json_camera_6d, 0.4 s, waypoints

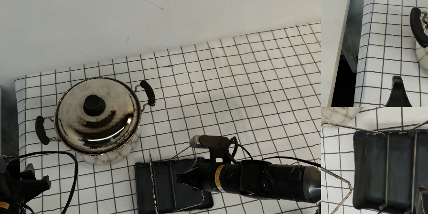R 70 166 724, -46 18 87, 89 9 45, 3. L -289 135 616, -20 -30 93, 96 -26 12, 41. Camera 835, 0 -46 -89
{"right": {"position": [0.070, 0.166, 0.724], "rotation": [-0.005, -0.979, 0.203, 0.887, 0.089, 0.452], "gripper": 0.003}, "left": {"position": [-0.289, 0.135, 0.616], "rotation": [-0.202, -0.918, -0.341, 0.958, -0.257, 0.125], "gripper": 0.041}}

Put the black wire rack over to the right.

{"right": {"position": [0.101, 0.124, 0.706], "rotation": [0.002, -0.978, 0.209, 0.893, 0.096, 0.440], "gripper": 0.000}, "left": {"position": [-0.289, 0.135, 0.616], "rotation": [-0.202, -0.918, -0.341, 0.958, -0.257, 0.125], "gripper": 0.042}}
